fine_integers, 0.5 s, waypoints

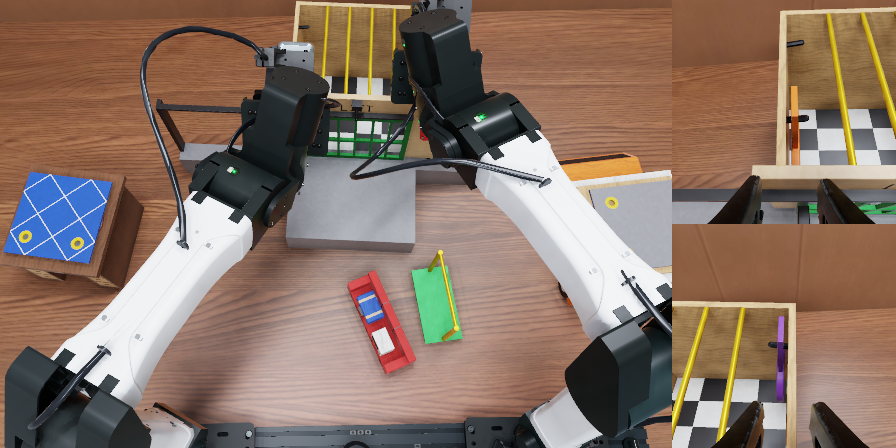R 485 -96 264, 83 -4 -56, -5 -100 1, 25. L 430 82 249, 82 -3 -57, -7 -100 -4, 25. Camera 32 31 893, 33 0 -94, -2 -100 0
48541,-9636,26383,27461,-566,14672,2456,42992,8166,24863,-27745,1218,-14628,2489

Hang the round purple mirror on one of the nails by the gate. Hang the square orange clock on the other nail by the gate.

50857,-9088,26289,27214,-861,15060,2392,45293,7404,25322,-27770,1072,-15260,2370
